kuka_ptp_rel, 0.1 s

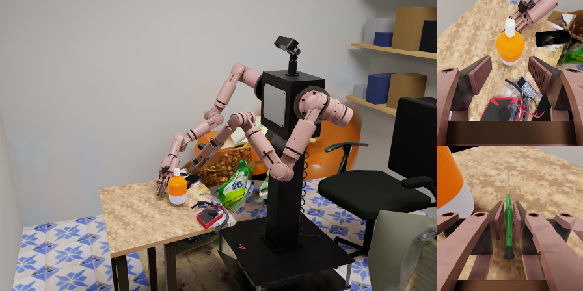R joints -56 96 101 -36 61 43 -86, 608 -48 35, 47 67 -57, 82 -58 -1, 13. L joints -121 -86 125 -116 -26 89 -10, 478 117 214, 35 -53 -77, -83 -55 0, 51. Camera 942 1673 906, -32 -88 -34, -94 35 0

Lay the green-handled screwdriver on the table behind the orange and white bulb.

R: PTP_REL {A1 -0.06, A2 0.15, A3 0.37, A4 0.94, A5 0.70, A6 -0.41, A7 -1.51}
R: GRIP(0.0)
L: GRIP(52.3)
